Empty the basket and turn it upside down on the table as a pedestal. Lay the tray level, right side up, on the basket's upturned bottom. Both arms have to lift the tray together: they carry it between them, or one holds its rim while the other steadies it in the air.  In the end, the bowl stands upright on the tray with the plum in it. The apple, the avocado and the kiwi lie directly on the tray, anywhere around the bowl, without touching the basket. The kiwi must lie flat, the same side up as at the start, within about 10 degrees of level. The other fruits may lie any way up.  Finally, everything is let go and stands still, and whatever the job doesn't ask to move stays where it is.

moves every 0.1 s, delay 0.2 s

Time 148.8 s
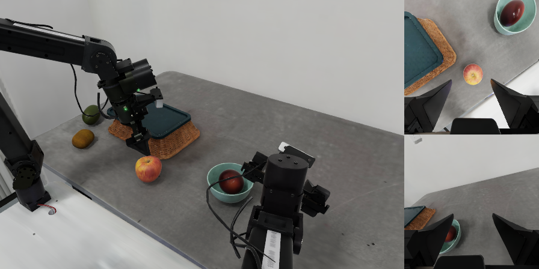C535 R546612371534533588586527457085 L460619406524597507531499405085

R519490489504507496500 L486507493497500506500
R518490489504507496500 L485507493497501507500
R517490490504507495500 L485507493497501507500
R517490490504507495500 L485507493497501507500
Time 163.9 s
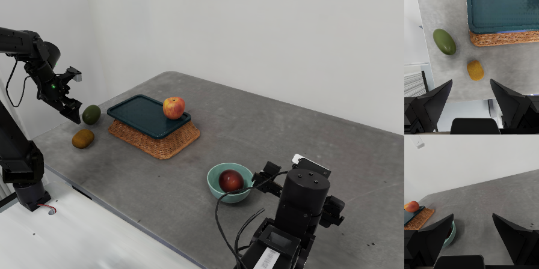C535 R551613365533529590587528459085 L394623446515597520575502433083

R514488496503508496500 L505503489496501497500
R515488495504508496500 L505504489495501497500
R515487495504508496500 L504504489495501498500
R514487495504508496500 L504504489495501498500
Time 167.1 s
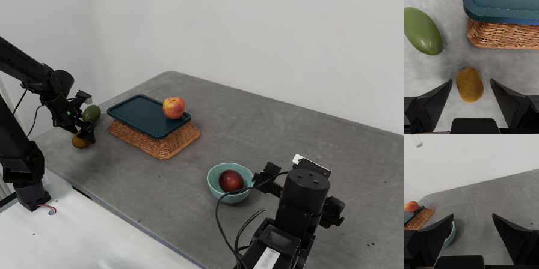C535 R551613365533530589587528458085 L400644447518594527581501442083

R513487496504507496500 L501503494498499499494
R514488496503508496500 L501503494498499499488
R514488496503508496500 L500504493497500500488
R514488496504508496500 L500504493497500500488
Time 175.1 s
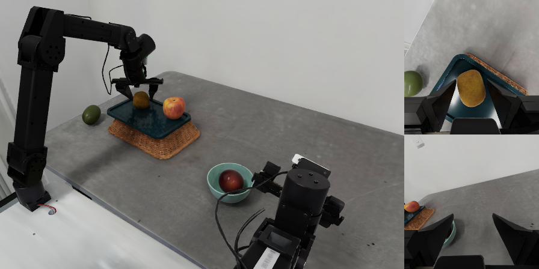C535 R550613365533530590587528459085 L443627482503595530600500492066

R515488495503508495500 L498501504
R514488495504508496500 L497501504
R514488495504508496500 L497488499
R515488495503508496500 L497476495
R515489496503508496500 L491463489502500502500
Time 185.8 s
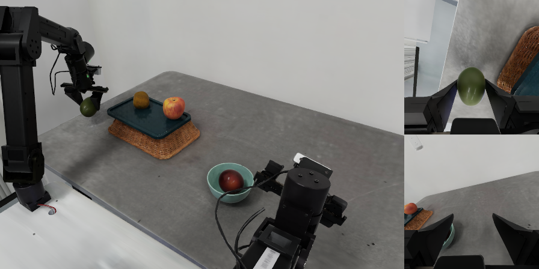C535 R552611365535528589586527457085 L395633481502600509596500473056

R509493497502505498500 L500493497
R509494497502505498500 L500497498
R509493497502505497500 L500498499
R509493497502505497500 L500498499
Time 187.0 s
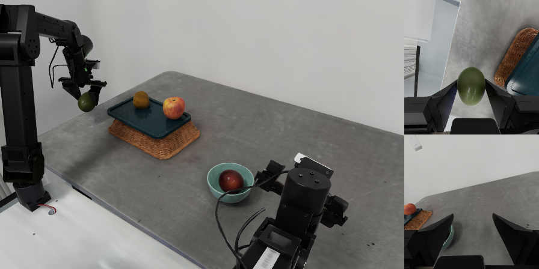C535 R552611365537528589586527456085 L395629480502600508596500473056

R506494498502503498500 L500498500
R505494499502503498500 L500498500
R505494499502503498500 L500498500
R505494499502502498500
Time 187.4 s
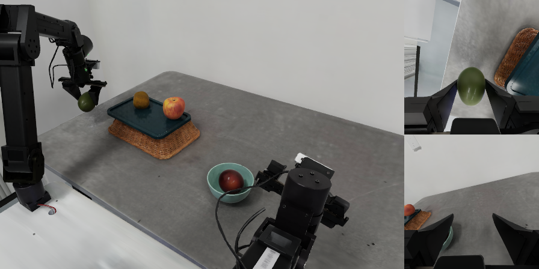C535 R553611365538528588586526455085 L395629480502600508596500473056

R505494498502503498500
R505494498502503498500
R504495499502502498500
R504496499502502499500
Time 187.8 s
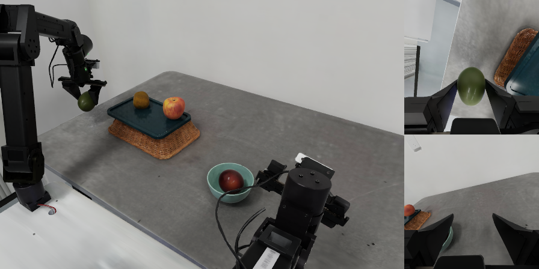C535 R553611365538527588586526455085 L395629480502600508596500473056

R505495499502503499500
R505496498501503498500
R505496498501503498500
R504495499501502498500
R504496499501502499500
R504496499502502499500
R505495498502503498500
R505495498502503498500
R505495498501503498500
R504496499501502499500
R504496499
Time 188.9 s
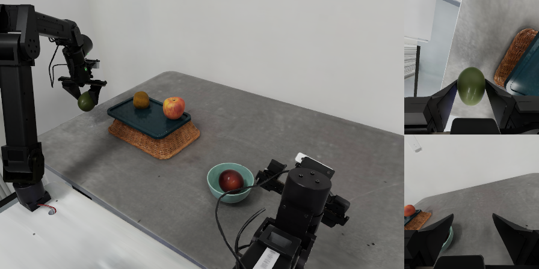C535 R553611365538527589586526456085 L395629480502600508596500473056

R504495499502503498500
R505495498502503498500
R505495498502503498500
R505495498501503498500
R505495499501503498500 L510491497
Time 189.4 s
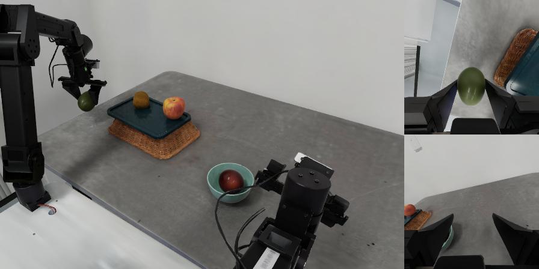C535 R553611365537527589586526456085 L395629480502600508596500473056

R505496498501503499500 L520483494500498500500
R506495498502503499500 L528478491
R505495498502503498500 L530478489500496500500
R505495499502502498500 L528481489499496500500
R505495499502502498500 L529484489499495501500
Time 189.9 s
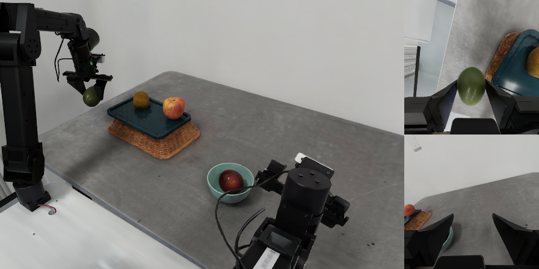C535 R553611365538528588585526455085 L403622479502600509597500474056

R505495499501503498500 L530486489499495501500
R504495499501503498500 L531487488499496501500
R504496498501503499500 L532497489500496500500
R505496498502503499500 L532509488500496501500
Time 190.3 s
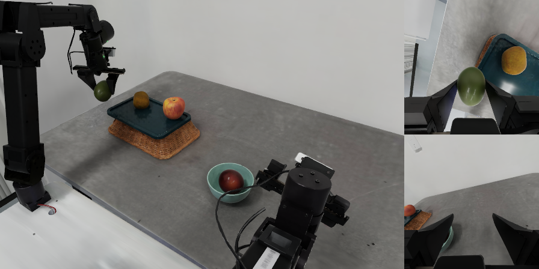C535 R553611365537527589586526456085 L415615475502600508598500478056

R505495498502503498500 L525512491500496501500
R505494498502503498500 L514519496500497501500
R505495498502503498500 L505527500
R505496498501503498500 L501527501
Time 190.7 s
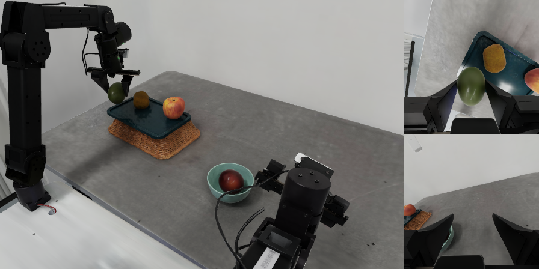C535 R553611365537527589586526456085 L427617471502600508598500481056

R505496498501503498500 L500520502
R505496498501503499500 L500511502
R505496498501503499500 L499506501
R505496498501503499500 L499504501500500501514
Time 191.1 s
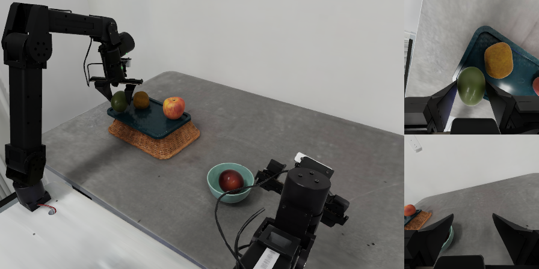C535 R553611365537527589586526456085 L427624471501600508599500483056

R506495499502503498500 L499504500500500501514
R506495499502503498500 L499504500500500501510
R505494499502503498500 L498504500
R505495498501503498500 L498504499
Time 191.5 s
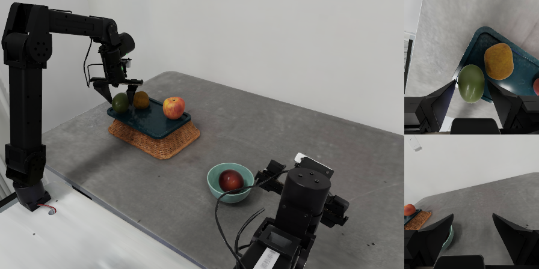C535 R553611365537527589586526456085 L428624471501600509599500483068

R505496498501503498500 L498504499
R505496498501503498500 L499503500
R505495498502503498500 L499488498
R506495498502503499500 L499474497
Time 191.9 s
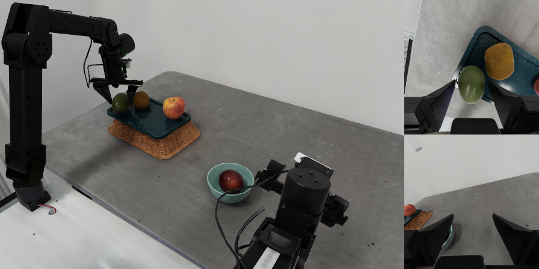C535 R553611365537527589586526456085 L427625471501600508599500483069

R506495498502503499500 L502465492
R505496498501503498500 L505465487499501501500
R504495499501502498500 L505472485
R504495499501502498500 L512485479498502500494
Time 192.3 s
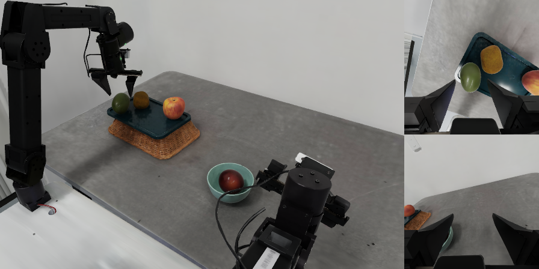C535 R553611365538527588585526455085 L429614470502599510599500483069

R504495498502502499500 L520495473498502499494
R505495498502503499500 L526499470498503498500
R505496499502503498500 L516501481
R505496499501503498500 L515504482499501499495
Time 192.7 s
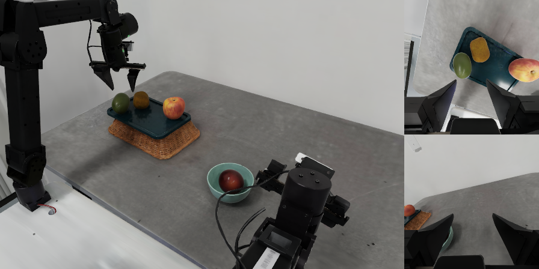C535 R553611365538527589586526455085 L435608462503600509598499480064

R504495499501502498500 L519507477499501499495
R505496498501503499500 L526506471499503498500
R505496498501503499500 L518505482
R505496498501503498500 L518505482499501498494
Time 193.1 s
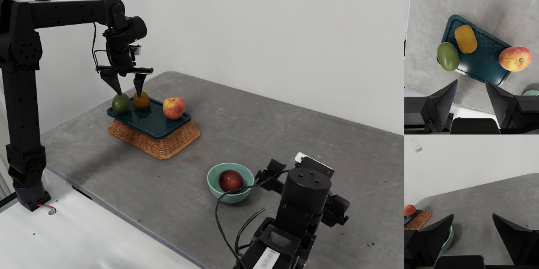C535 R553611365537527589586526456085 L442608454505600507597497477060

R505495498502503498500 L521506478500502498494
R505495498502503498500 L527506471499503497500
R505495498502503498500 L519505481
R505495498501503498500 L518505482499501498494
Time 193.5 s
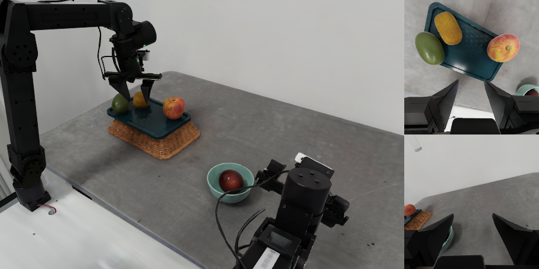C535 R553611365537527589586526456085 L450609445508599507596494473054

R505496498501503499500 L521506478500502498494
R505496498501503499500 L526507472500503498500
R505495499502503498500 L518505481
R505495499502503498500 L518505482500501498494
